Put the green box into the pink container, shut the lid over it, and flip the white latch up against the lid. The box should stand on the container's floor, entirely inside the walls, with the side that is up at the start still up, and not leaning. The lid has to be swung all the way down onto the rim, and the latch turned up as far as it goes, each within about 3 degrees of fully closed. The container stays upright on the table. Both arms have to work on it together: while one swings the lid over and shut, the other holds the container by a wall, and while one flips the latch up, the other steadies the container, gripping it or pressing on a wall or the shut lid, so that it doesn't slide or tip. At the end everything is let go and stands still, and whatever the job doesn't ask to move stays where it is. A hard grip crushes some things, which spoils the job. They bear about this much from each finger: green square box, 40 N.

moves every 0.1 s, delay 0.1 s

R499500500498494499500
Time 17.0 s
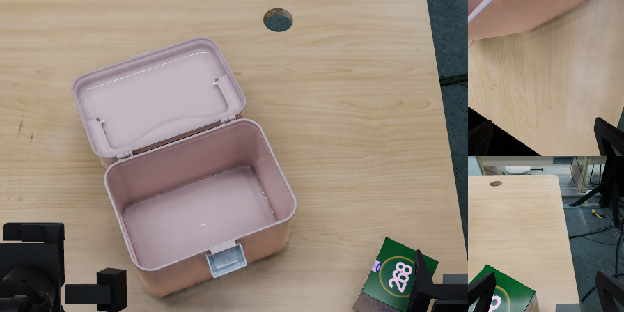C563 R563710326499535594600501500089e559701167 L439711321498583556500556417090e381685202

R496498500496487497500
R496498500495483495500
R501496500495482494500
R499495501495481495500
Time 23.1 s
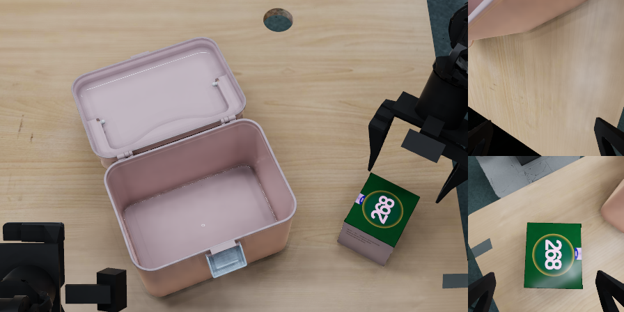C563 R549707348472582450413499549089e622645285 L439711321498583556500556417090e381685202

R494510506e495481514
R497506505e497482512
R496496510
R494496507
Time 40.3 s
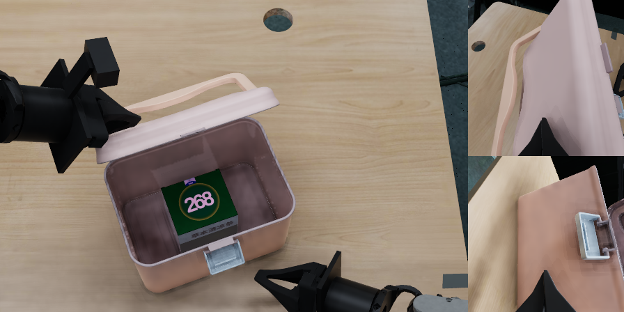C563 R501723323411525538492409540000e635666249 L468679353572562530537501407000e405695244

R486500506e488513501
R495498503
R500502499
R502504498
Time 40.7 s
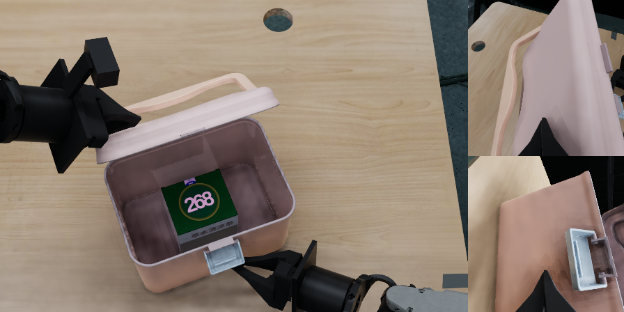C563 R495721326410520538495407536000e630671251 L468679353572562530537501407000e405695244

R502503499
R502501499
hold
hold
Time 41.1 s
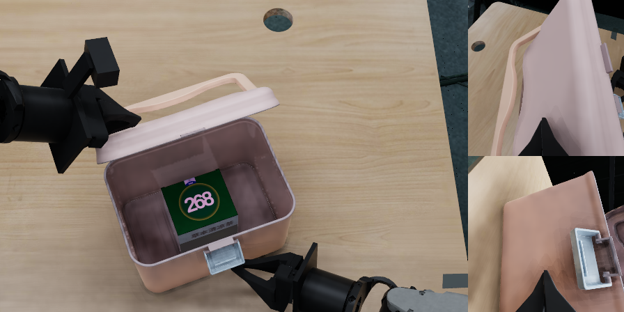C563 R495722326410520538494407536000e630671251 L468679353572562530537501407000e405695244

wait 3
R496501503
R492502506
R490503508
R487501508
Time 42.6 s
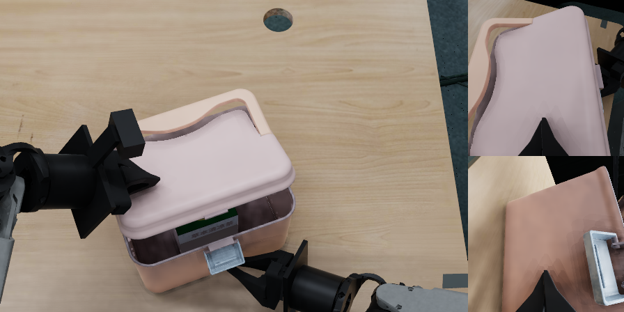C563 R493724327410521538494407537000e627673252 L473690338571564530538502407000e408701227

R499499502 L506525487
L503522491
L501518496
L501516498
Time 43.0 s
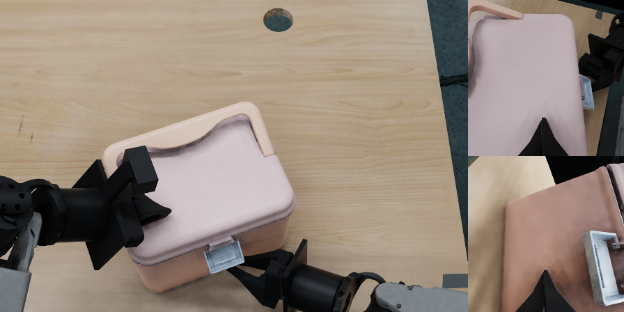C563 R492724327410521538493407537000e627673252 L475699333571564529537501407000e412703220

L501512499e509504495
L500510499e508503496
L500510499
L500510499
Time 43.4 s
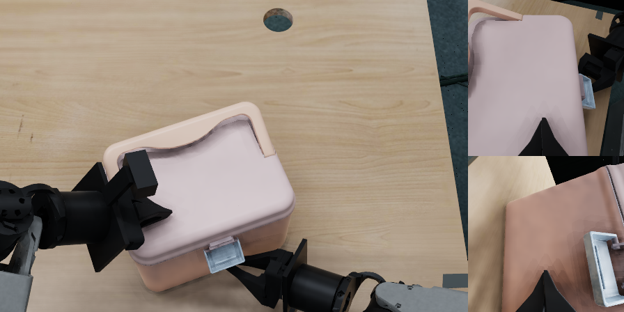C563 R492724327410521538493407537000e627673252 L476699333572563530537502407000e413704219

L500510499
L500510499
L500510499
L500510499
R501493497 L500510499
R503487495 L500510499
R505484494 L500510499
R507483493 L500510499
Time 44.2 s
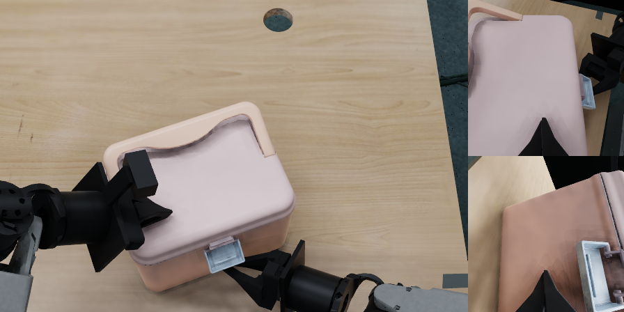C563 R491722326410521537494407537000e628672252 L476699333572563530537502407000e414704219

R509485494 L500510499
R508485492 L500510499
R505485492 L500510499
R504485492 L500510499
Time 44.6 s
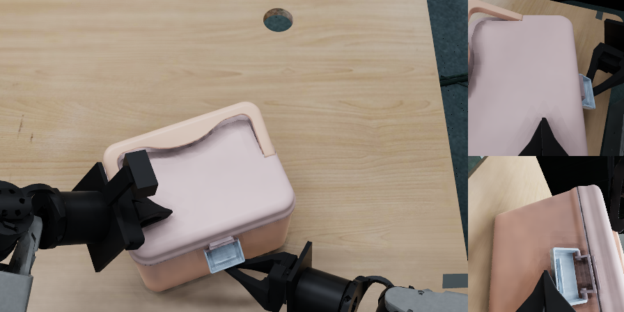C563 R493716323410521538493407537000e631669251 L476699333572563530537502407000e414704219

R502482496 L500510499
R501480498 L500510499
R499479504 L500510499
R497479509 L499510499
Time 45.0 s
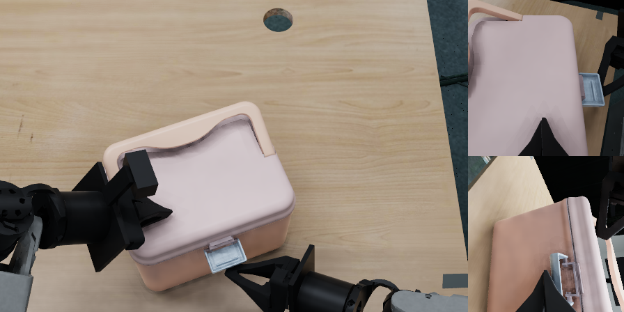C563 R493711321410522537493408538000e633667250 L476699333572563530537503407000e414704219

R497487511 L500510499
R497494510e496504502 L500510499
R498498505e496505499 L500510499
R499499502 L499510499
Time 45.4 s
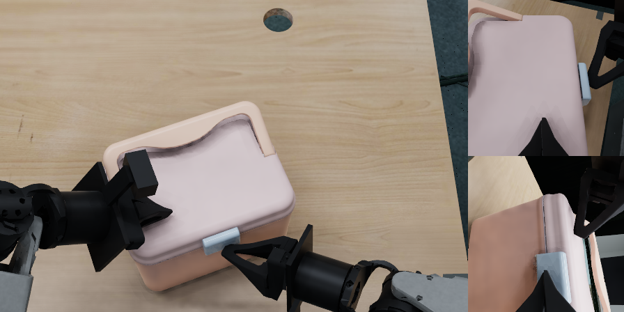C563 R492706325410522537492407537000e633667252 L476699334572563531537503407000e414704219

L500510497
L500510497
L500510497
L500510497
L500510497
L500510497
R500500502 L500510497
R499500503 L500510497
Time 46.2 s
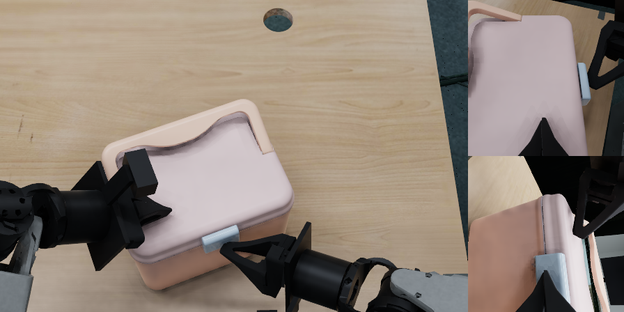C563 R492706325410522538493407537000e632668252 L476699334572563531537503407000e414704219

R499500502 L500510497
L500510497
L500510497
L500510497
L500510497
L500510497
L500510497
L500510497
R511499492500501500514 L500499497
R523497483500501500508 L500488497
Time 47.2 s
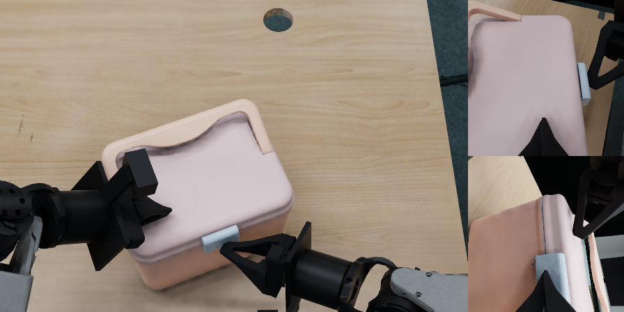C563 R492706325410521537493407537000e633667251 L476699334572563531538503407000e413704219

R528494485500500500527 L497480496498500502513
R529495490499500498520 L492475497501500501513
R523490497500500499535 L483475496502500501540e491496503
R520487497500500500525 L477479495501500501531e490496499
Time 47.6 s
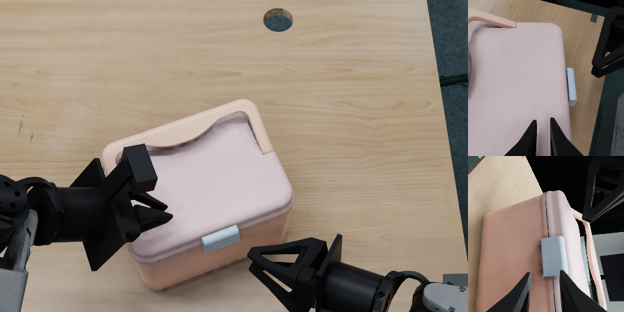C563 R501704321410522538493407537031e639662246 L475693331571564528537500407018e411703220

R519486497500500500536 L477482493500500501540
R521487497500500500525 L478483491500500500532
R520488497500500499532 L480485491500499500539
R518489498500500499520 L483488493500499500524
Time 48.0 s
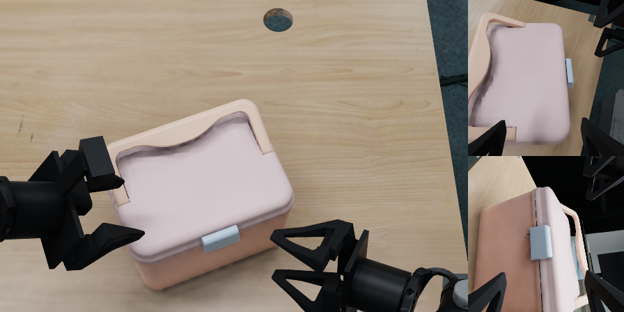C563 R508699321410521539494407537074e644657243 L465685329571564529537501407072e407701220

R511493498500499500511 L492494495500500500512
R505497498 L498498498e491496499
R501500498 Le493497500
R500500498
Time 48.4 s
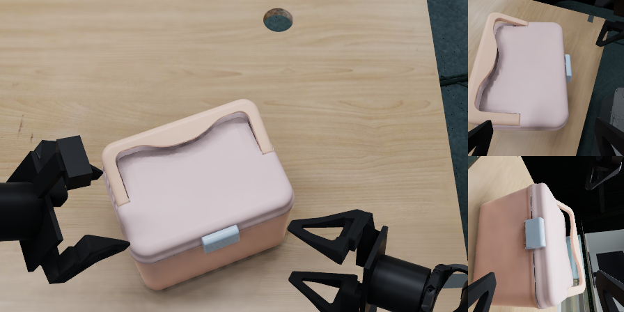C563 R511697321410521538494407537089e647653241 L462682327571564529537501407090e404700219

R500500498
hold
hold
hold
hold
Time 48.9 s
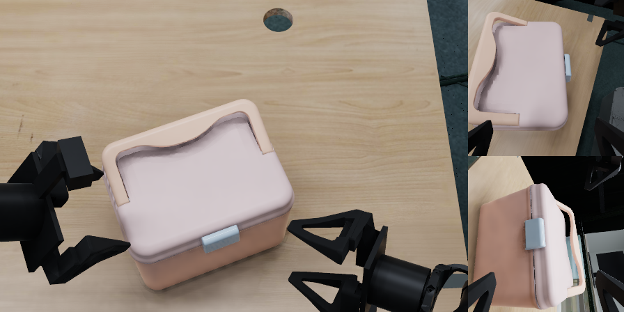C563 R511697321410521538494407537089e647653241 L462682327571564529537501407090e403700219

hold
hold
hold
hold
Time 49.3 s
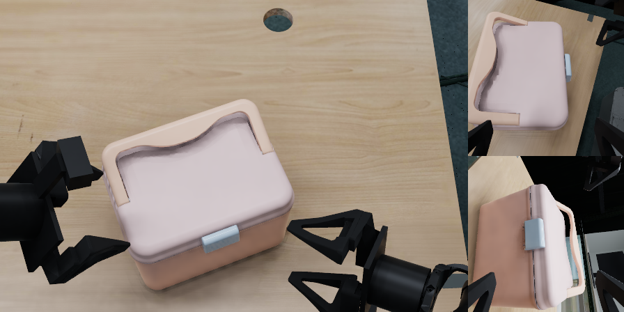C563 R511696321410521538494407537089e647653242 L462682327571564529537501407090e403699219

hold
hold
hold
hold
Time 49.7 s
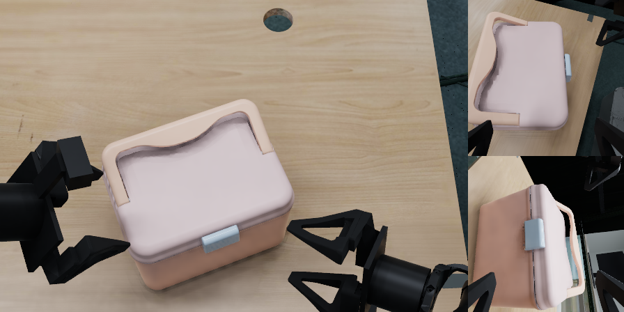C563 R511696321410521538494407537089e647653242 L462682327571564529537501407090e403699219

done
